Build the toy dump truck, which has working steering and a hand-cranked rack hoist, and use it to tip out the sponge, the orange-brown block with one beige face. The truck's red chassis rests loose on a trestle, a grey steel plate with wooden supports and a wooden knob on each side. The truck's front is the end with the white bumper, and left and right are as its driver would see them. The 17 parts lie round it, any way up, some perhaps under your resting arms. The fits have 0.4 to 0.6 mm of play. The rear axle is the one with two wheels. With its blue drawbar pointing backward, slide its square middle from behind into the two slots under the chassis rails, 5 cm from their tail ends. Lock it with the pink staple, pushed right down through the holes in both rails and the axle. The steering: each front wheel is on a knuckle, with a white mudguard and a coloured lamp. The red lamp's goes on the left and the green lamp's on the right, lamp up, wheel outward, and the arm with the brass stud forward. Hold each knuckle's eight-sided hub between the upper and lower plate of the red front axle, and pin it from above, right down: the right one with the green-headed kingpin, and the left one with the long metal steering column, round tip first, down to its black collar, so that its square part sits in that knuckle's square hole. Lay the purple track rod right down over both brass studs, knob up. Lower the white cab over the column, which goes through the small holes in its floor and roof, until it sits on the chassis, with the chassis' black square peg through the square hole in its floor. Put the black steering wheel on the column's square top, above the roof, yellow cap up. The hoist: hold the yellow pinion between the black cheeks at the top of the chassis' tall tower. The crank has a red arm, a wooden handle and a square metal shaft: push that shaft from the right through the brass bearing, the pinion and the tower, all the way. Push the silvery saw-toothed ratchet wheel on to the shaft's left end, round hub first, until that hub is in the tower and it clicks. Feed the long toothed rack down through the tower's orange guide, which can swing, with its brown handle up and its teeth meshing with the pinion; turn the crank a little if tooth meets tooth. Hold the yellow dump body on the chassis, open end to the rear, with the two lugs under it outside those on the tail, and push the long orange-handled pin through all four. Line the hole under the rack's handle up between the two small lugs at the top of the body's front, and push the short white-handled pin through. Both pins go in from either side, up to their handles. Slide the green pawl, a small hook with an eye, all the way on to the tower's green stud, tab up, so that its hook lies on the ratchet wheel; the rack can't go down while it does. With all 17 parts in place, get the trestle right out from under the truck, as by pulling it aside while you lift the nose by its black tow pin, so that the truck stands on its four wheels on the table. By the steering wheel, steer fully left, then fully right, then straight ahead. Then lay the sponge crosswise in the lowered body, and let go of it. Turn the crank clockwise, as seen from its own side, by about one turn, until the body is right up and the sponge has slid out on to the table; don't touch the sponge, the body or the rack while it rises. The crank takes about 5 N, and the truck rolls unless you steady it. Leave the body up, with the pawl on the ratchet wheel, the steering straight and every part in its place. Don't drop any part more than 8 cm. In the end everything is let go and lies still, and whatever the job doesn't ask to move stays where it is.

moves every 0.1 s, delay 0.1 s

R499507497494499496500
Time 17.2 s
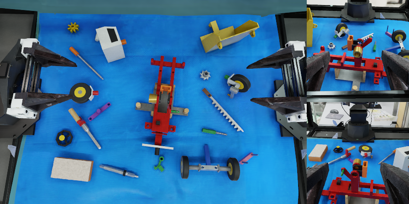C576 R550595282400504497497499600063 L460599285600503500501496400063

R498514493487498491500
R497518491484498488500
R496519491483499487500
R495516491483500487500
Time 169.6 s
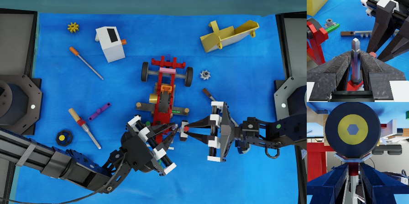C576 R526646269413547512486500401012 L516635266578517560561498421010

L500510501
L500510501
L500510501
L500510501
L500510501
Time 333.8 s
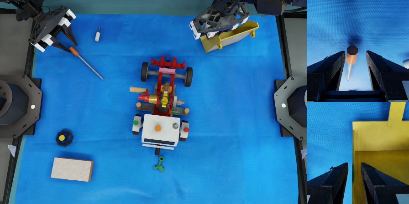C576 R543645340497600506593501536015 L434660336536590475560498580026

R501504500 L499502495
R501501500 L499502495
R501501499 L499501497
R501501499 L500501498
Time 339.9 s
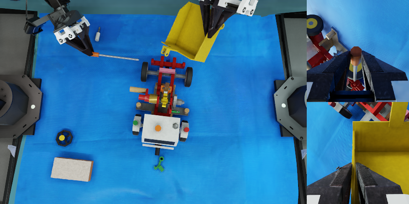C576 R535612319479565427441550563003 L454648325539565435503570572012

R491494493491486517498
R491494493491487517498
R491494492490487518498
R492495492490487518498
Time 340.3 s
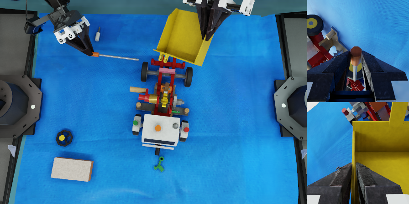C576 R534612317480554418422542547003 L454648325539565435503570572012

R492497492490487518498
R492497492490488518498
R492498492489489518498
R492499491488489518498
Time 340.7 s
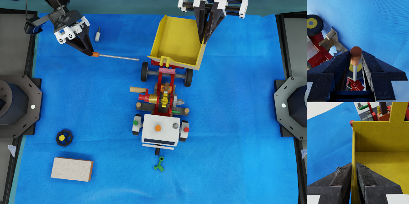C576 R533612316483541410409529531003 L454648325539565435503570572012

R492500491488489518498
R492501490488489518498
R492505490487491518498
R491509489486491518498
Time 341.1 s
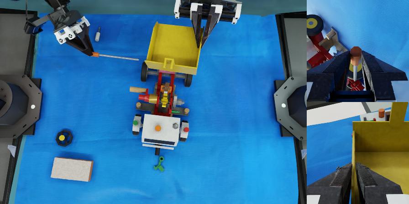C576 R532614314486525404402512517003 L454648325539565435503570572012

R493516492489494512498
R495519493492496506498
R496518494495498502498
R497515495496499501498
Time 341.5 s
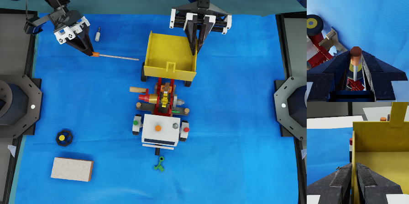C576 R530621313489513401401501511003 L454648325539565435503570572012

R497510494497499501498
R498509494497499501498
R498508494
R499508495
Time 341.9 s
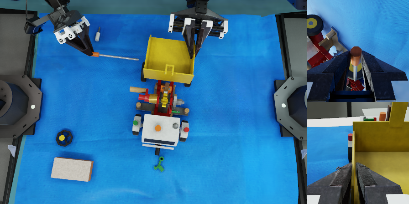C576 R530626313489511401401500512003 L454648325539565435503570572012

R499507495
R499507495
R499507495
R499506495
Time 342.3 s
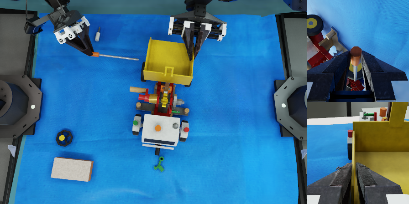C576 R530628313488511401401500512003 L454648325539565435503570572012

R498503495
R499501495
R499499495
R499499495
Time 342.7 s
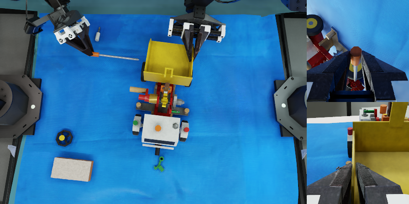C576 R530630313488511401401500512003 L454648325539565435503570572012

R499499495
R499499495
R499498495
R499498497
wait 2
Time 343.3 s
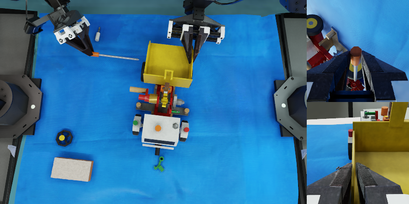C576 R530630311490510401401500510003 L454648325539565435503570572012

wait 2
R500503499501499500498 L502499499
R500506498 L505498499500500498490
R499507498 L508498498
R499508498 L509499499
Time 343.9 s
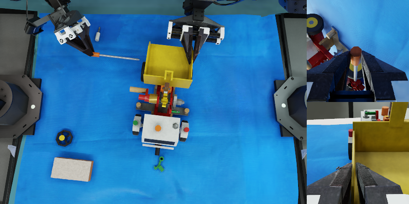C576 R530630311490510401401500510003 L454647325540565435503570572012

R500506499 L507500500
R500504500 L507500500
R500502500 L508501500
R500502499 L507502500
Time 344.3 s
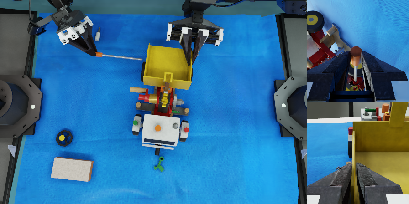C576 R530632311490510401400500510003 L457647325540565436504569572012

L504503500
L502503500
L501503500
L501503500
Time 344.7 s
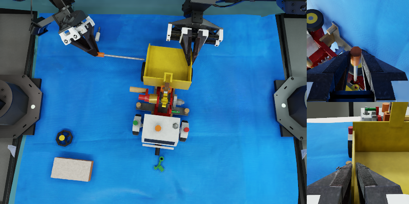C576 R530632311490510401400500510003 L458646324540565436504569572012

L501502500
hold
hold
hold
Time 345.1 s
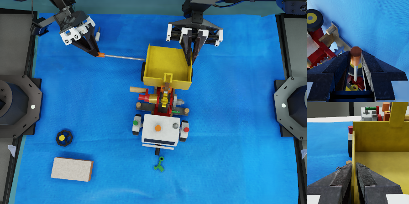C576 R530632311490511401400500510003 L458647325540565435504569572012

hold
R500501499
R499503497
R499504497
R500504497
R500505497
R500505496
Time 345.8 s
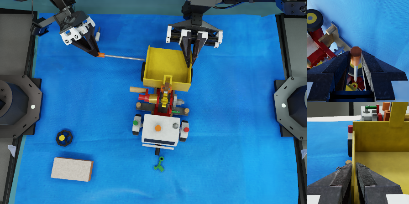C576 R529633310490511401400500510003 L458647325540565435504569572012

R499506496
R499506497
R500504498
R500502499
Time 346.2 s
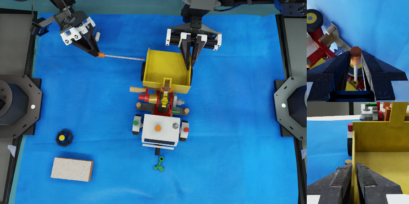C576 R529635308490511401400500510003 L458647325540565435504569572012

R500502499
hold
L502500500
R500502500500501501498 L504500500
R501501500 L505501500499501500490
L505502500
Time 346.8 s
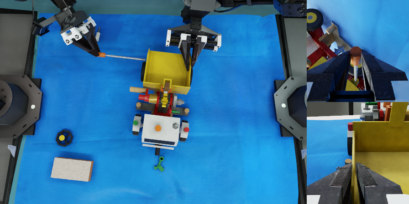C576 R529636308490511401400500510003 L459647325540565435505569572012

L503501500
hold
hold
R500499502
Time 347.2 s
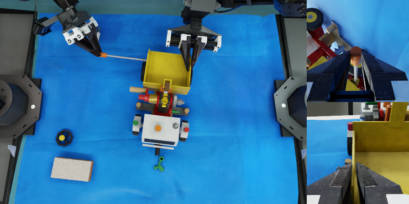C576 R529636308490511401401499510003 L460647324540564434505570571012

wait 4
L502501500
L504501499
L505500499
L506500500
L506500500
L507500501
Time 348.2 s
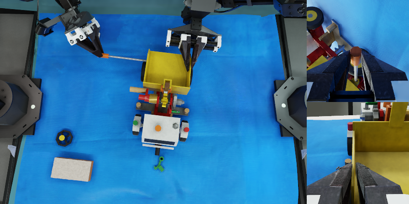C576 R529636308490511401401499510003 L462647324539564434505570571012

L507500500
L508500500
L509500501
L510499500
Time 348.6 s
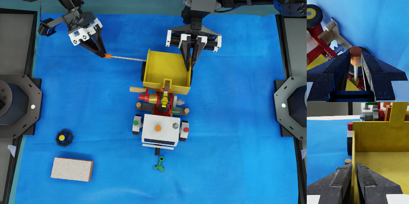C576 R529636308490510401401499510003 L464647324539564434505570571012

L508500499
L509500499
L509500499
L508500500
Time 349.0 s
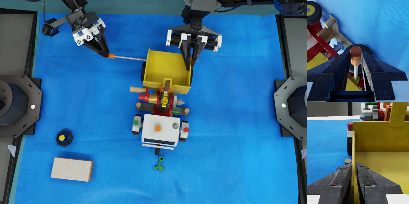C576 R529636308490510401401499510003 L466647324540564434505570571012

L508500499
L509500499
L508500499
L508500499
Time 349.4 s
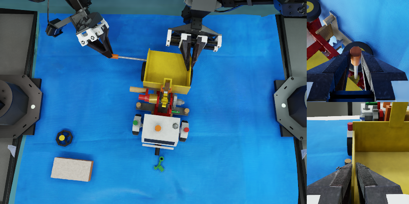C576 R529636308489510401401499510003 L469647323540564434505570571012

L508500500
L508500500
L508500499
L508500499
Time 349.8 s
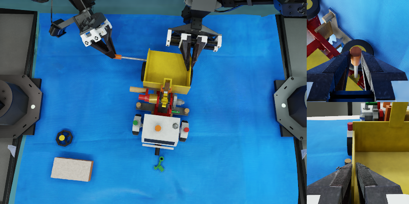C576 R529636308489510401401499510003 L471647323540564434505570571012

L508500499
L508500499
L510500499
L509500500
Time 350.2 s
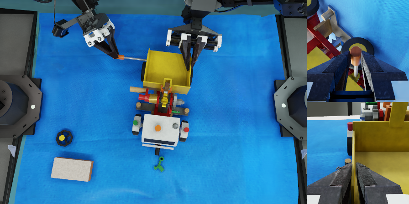C576 R529636308489510401401499510003 L474647323540564434505570571012

L509499500
L509500499
L508500499
L509500499
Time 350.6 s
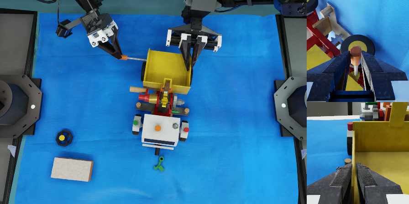C576 R529636308489510401401499510003 L476647323539564434505570571012

L509499500
L509500499
L509500499
L510499499
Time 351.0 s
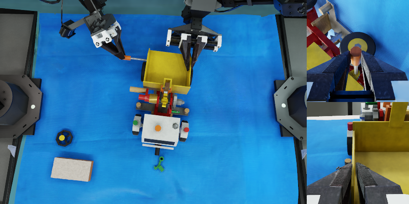C576 R529636308490510401401499510003 L479647322539564434505571571012

L509499499
L508499500
L509499500
L509499499
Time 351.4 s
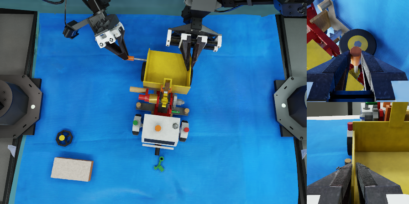C576 R529636308490510401401499510003 L481647322539564434505571571012

L508499499
L509500499
L509499499
L506499500
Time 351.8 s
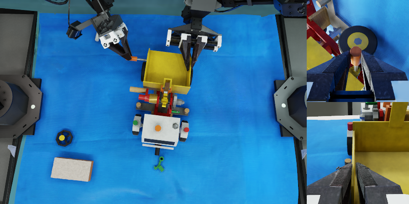C576 R529636308490510401401499510003 L484647322539564434505571571012

L503500500
L502499501
hold
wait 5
L502499500
